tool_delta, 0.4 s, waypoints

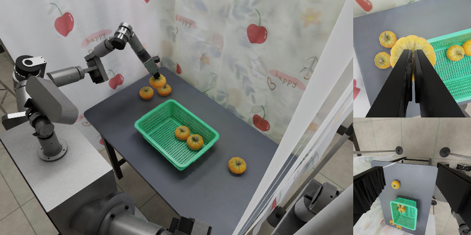R 287 666 218, 20 96 19, -66 28 -69, 72. L -98 799 948, 33 93 18, 48 0 -88, 3. Camera 1065, 0 76 65, 100 0 0

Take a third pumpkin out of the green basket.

R500500500500500500499 L476479605507500475497
